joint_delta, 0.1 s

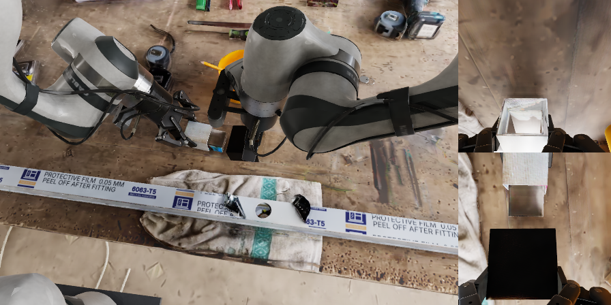R joints 144 -62 -108 -126 -74 124 -3, 428 23 50, 0 9 -100, 99 -12 -1, 77. L joints 23 25 -27 -137 -48 146 -41, 448 167 29, -8 -57 -82, 99 -14 0, 52. Camera 77 7 698, 44 9 -89, 12 -99 -5

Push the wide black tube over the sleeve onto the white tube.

R513501492507496496521460 L500499500500500500500460
